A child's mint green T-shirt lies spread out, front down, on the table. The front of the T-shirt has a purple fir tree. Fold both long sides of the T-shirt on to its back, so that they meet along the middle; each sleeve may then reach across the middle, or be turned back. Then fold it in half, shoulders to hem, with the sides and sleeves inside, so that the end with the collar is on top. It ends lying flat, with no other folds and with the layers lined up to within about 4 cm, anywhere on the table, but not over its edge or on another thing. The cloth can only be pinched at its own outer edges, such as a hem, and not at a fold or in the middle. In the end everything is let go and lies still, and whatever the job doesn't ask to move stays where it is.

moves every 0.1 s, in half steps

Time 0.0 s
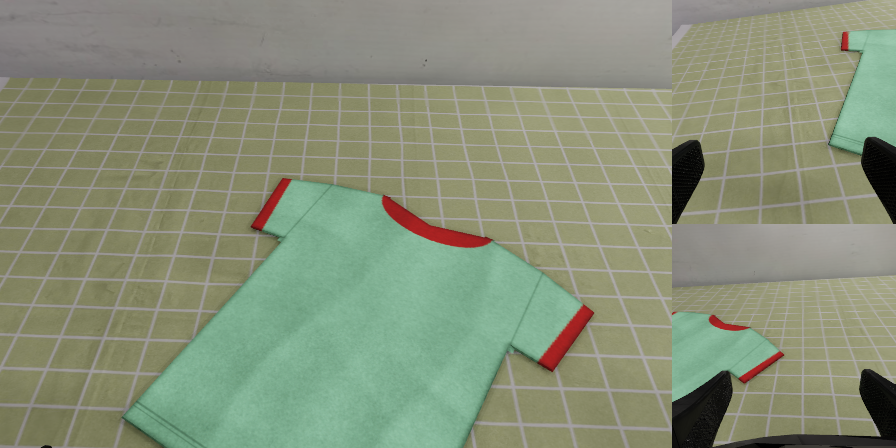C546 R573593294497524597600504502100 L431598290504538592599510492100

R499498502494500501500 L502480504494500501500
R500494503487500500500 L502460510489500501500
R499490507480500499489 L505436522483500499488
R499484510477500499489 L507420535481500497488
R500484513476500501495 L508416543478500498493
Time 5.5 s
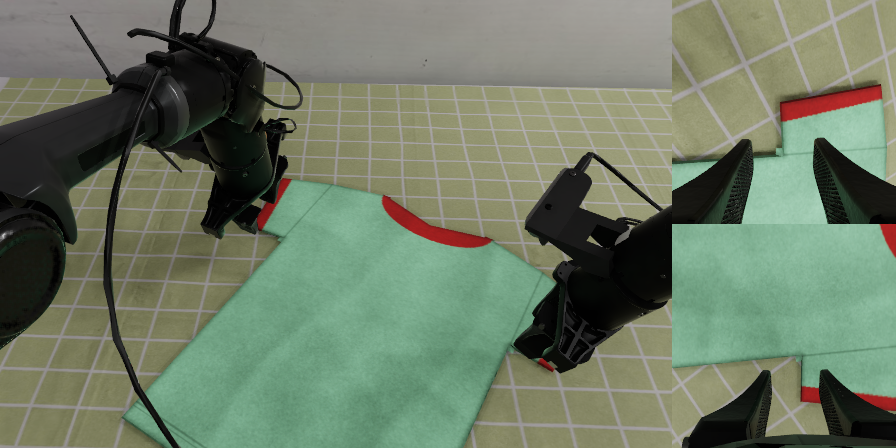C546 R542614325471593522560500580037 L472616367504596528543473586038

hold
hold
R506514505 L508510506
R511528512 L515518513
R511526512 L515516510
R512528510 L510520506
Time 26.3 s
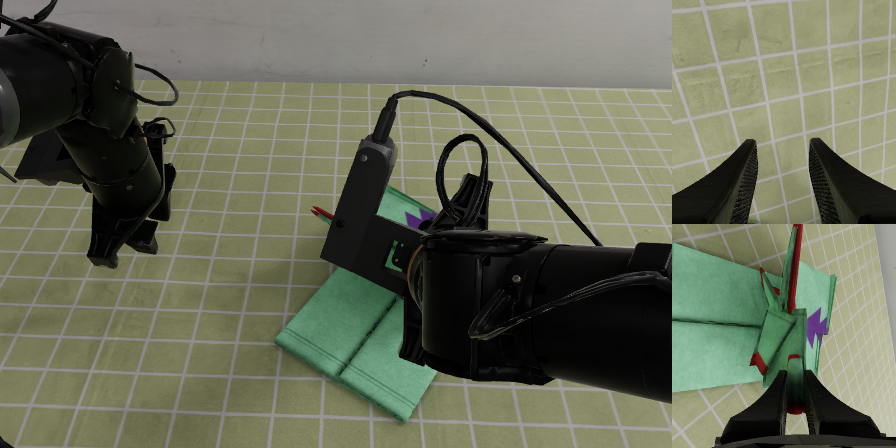C546 R514595329508570571534431564012 L448604348496596527517474595032

R463538435520502485490
R469536440519502487490
R477528455515502489490
R487528466513502490490
R491528474512500489490
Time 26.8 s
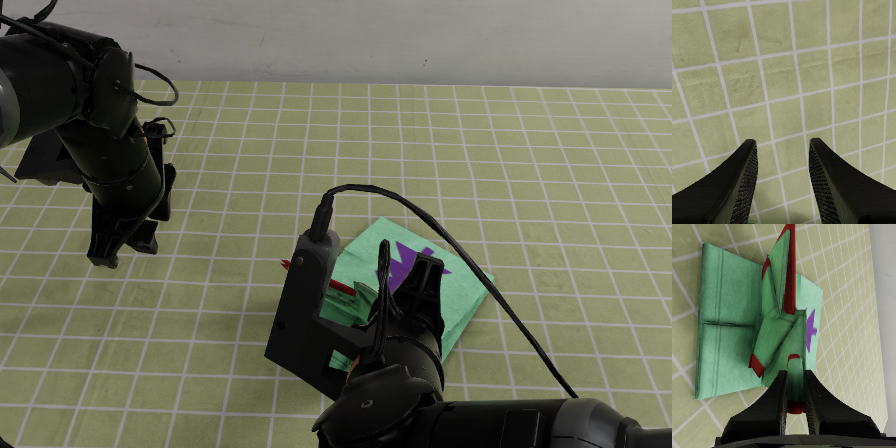C546 R507602319513562578529423556012 L448604348496596527517474595032

R495528478512500489490
R495524481511500491490
R498520483509500492490
R500516484508500494490
R502516486506500492490
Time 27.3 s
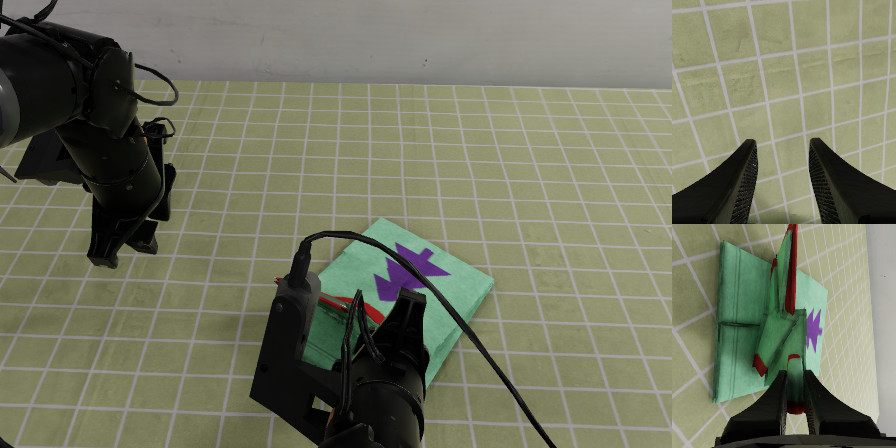C546 R505606316515557581526419552012 L448604348496596527517474595032

R500516487506500492490
R500516487508500491490
R501510490508500494490
R504504493507500495490
R504500495
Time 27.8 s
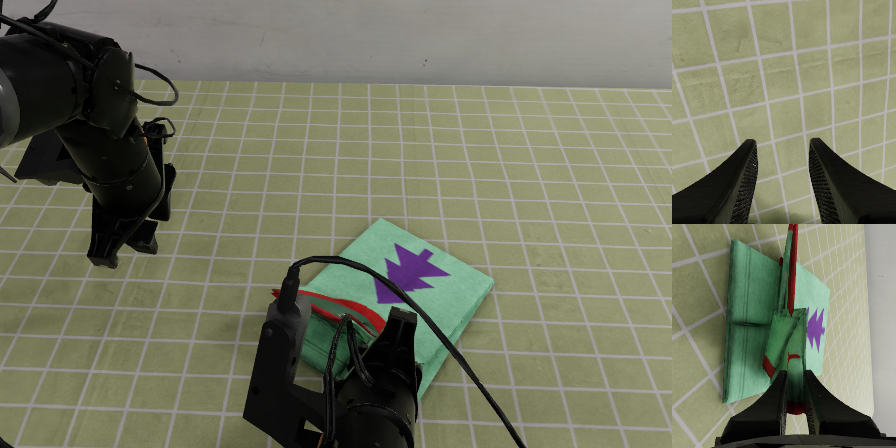C546 R504608315517555582525417550012 L448604348496596527517474595032

R505500497503500497540
R505502497503500497540
R505502497503500497540
R505502497501500496528
R505502497501500496514
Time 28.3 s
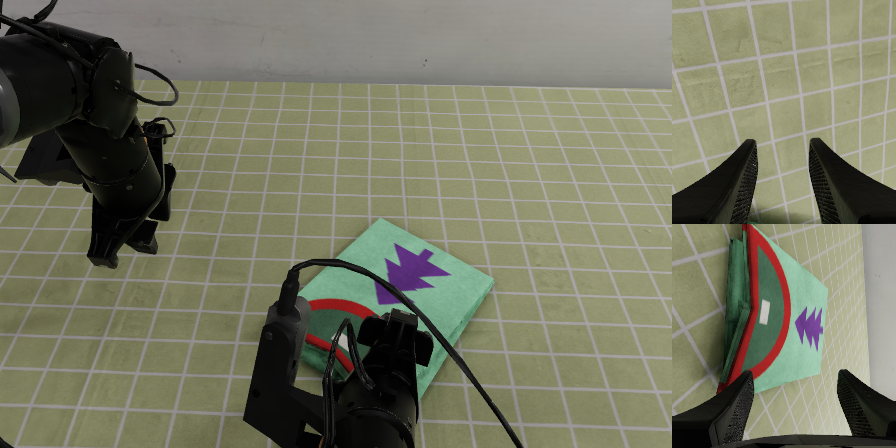C546 R505608315517554583524416549067 L448604348496596527517474595032

R504502498
hold
hold
hold
hold
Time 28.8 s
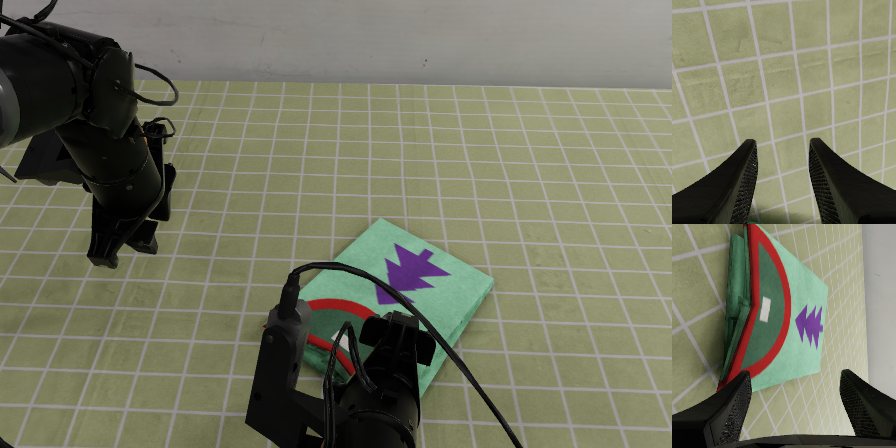C546 R505608315518553583523416549069 L448604348496596527517474595032

hold
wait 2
R504496501498500493500
R509494502496500486500
R534488513486500476500
R556484521479504469500
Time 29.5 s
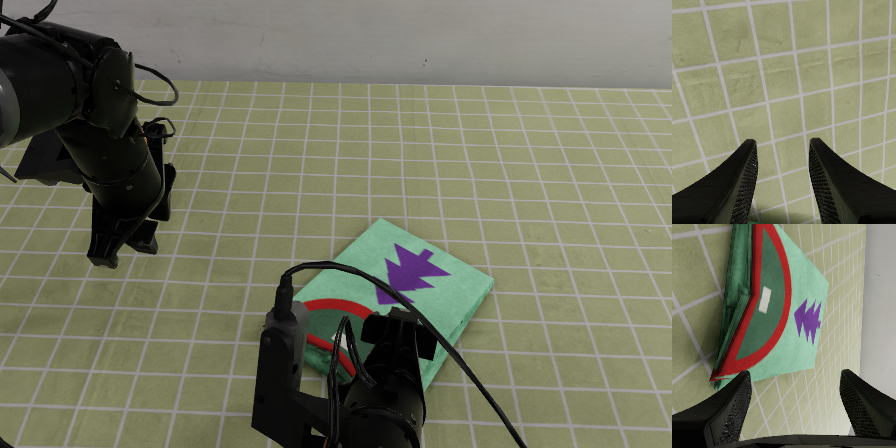C546 R508608315522554581513416552069 L448604348496596527517474595032

R576480522472504477500
R582476517469504487500
R582480511467504496500
R579486493464500509500
R571488481465496517500
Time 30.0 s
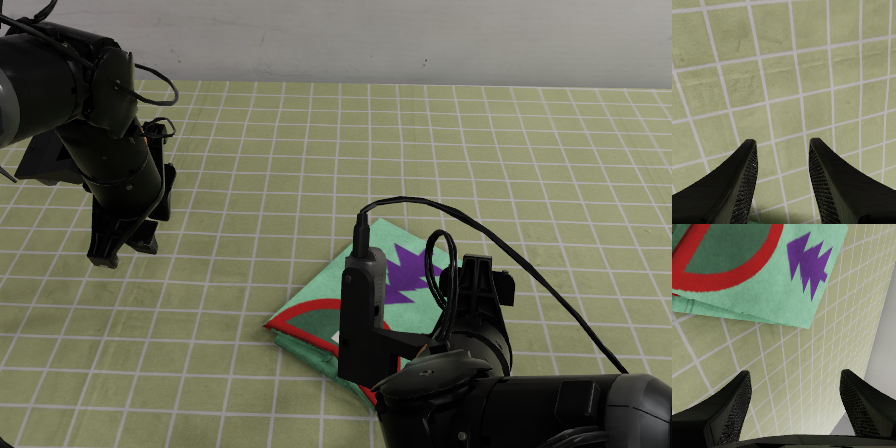C546 R526603318530567568508428569069 L448604348496596527517474595032

R553488477471496520500
R536488473478494526500
R523488472483494530500
R517488473486494530500
R509488476488494527500
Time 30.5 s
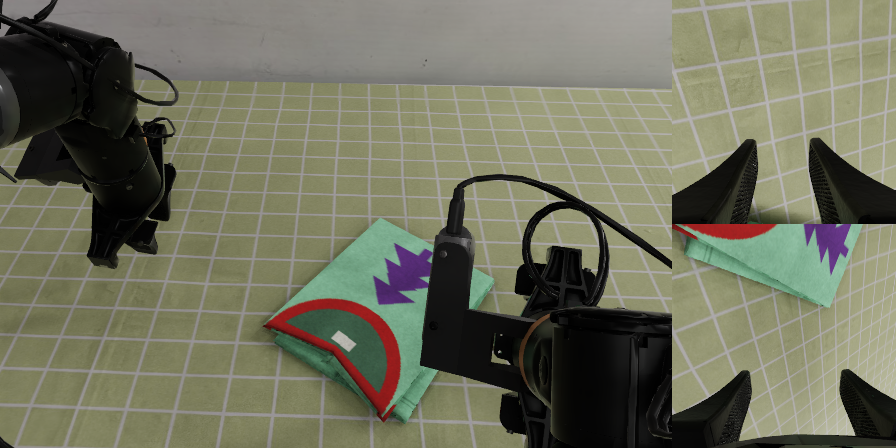C546 R535600312518580558516440578069 L448604348496596527517474595032

R504488480492494525500
R498490483495496522500
R494490485496496523500
R493488486498496522500
R493488486498496522500
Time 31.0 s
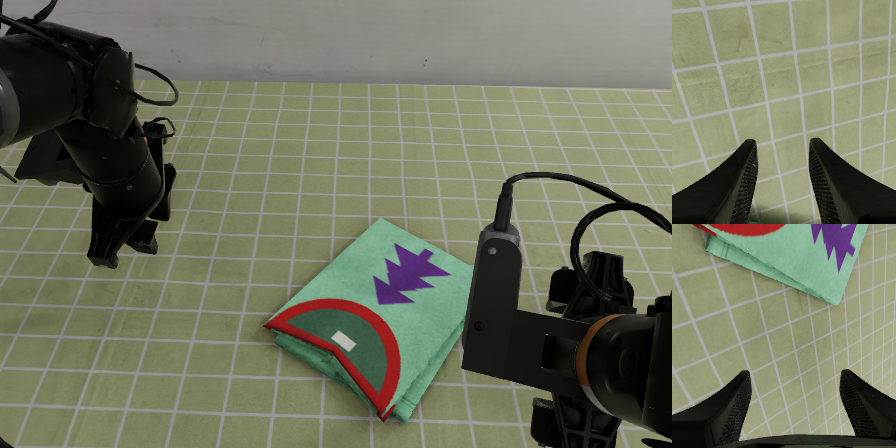C546 R537598309508583555520444581069 L448604348496596527517474595032

R495488488498496522500
R492490494499498517500
R490492497500498513500
R487494500501498508500
R489494501501500508500
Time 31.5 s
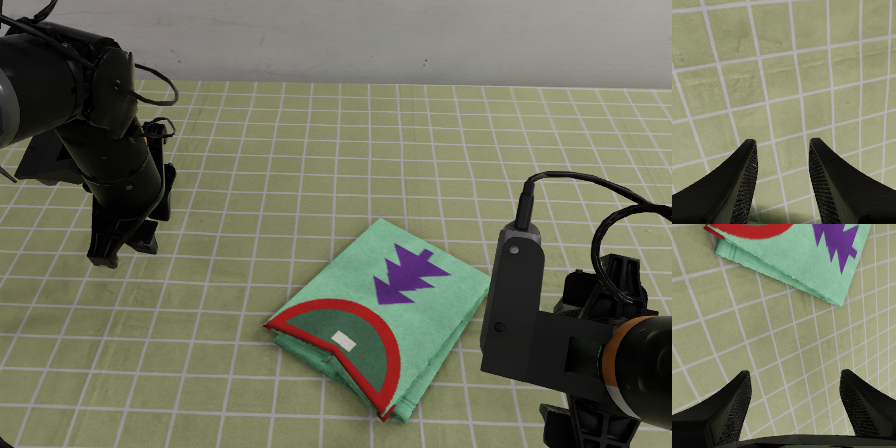C546 R538598307504584554522446582069 L448604348496596527517474595032

R489494501501500508500
R489494501501500508500
R490494502502500507500
R493494502
R496496502
hold
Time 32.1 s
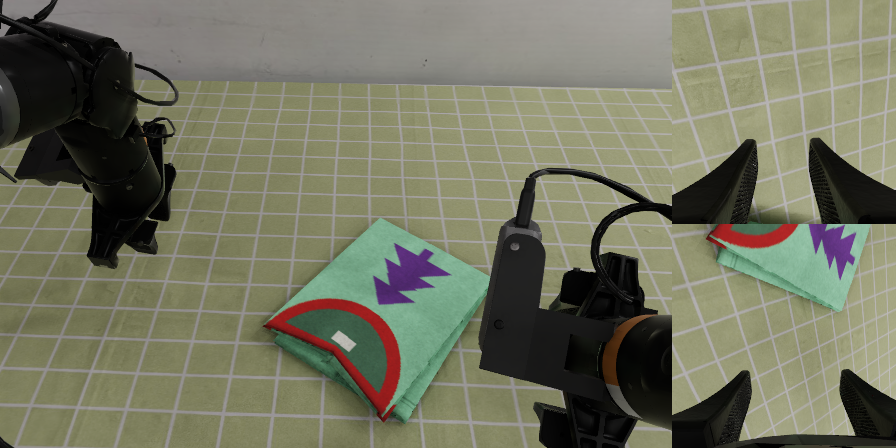C546 R537597307501584555523447581069 L448604348497596527517474595032

hold
hold
hold
hold
hold
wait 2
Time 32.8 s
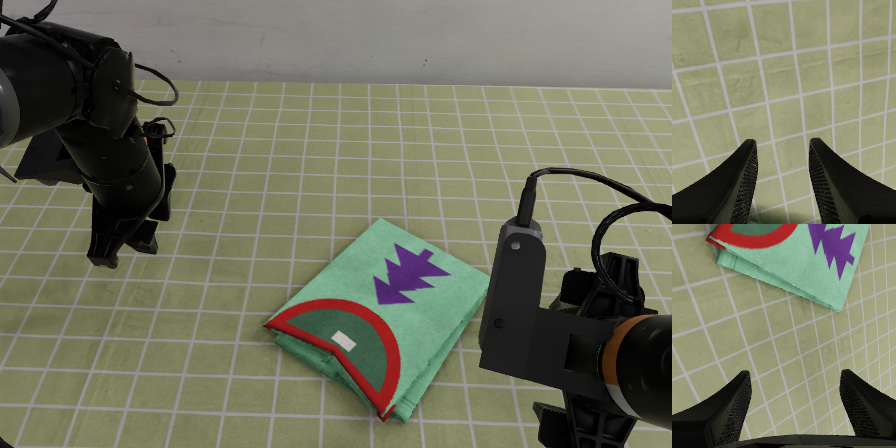C546 R537597307501584555523447581069 L448604348497596527517474595032

hold
hold
hold
hold
hold
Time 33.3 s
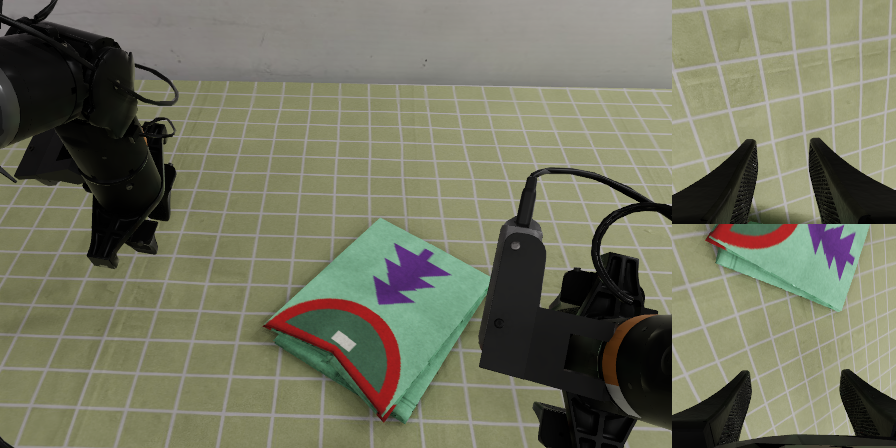C546 R537597307501584555523447581069 L448604348497596527517474595032

done
